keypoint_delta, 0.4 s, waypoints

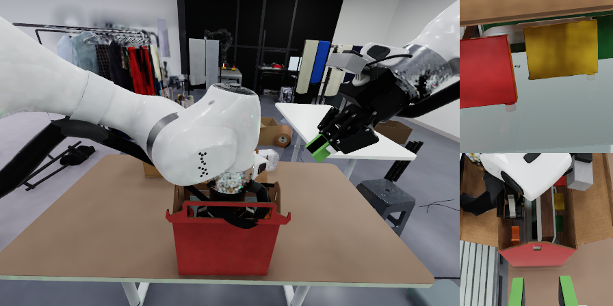R 190 185 358, -62 79 -1, -2 0 100, 30. L 11 405 318, 0 100 4, 100 0 3, 11. Camera 532, 3 49 87, 100 -6 0

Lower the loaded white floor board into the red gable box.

R499500499501500496501500506 L501509499488501501510500501
